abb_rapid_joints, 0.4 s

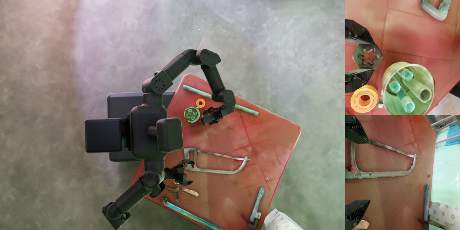R joints 77 -40 -3 -151 -36 5 -37, 223 -270 118, 79 -5 -61, -10 -99 -5, 108. L joints -69 40 -96 -100 -4 -6 -73, 305 69 47, -34 -16 -93, -44 90 1, 52. Camera 123 70 1993, -2 1 -100, 100 0 -2
T_ROB_R: MoveAbsJ [77.4,-40.0,-3.4,-151.4,-36.0,5.3,-37.1], vmax, fine, tool0;
T_ROB_R: g_MoveTo 107.8;
T_ROB_L: MoveAbsJ [-69.1,39.5,-96.4,-99.6,-4.2,-5.9,-73.2], vmax, fine, tool0;
T_ROB_L: g_MoveTo 51.8;

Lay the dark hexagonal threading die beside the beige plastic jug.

T_ROB_R: g_MoveTo 108.0;
T_ROB_L: MoveAbsJ [-66.9,37.4,-97.6,-94.7,-6.3,-8.3,-70.4], vmax, fine, tool0;
T_ROB_L: g_MoveTo 17.2;
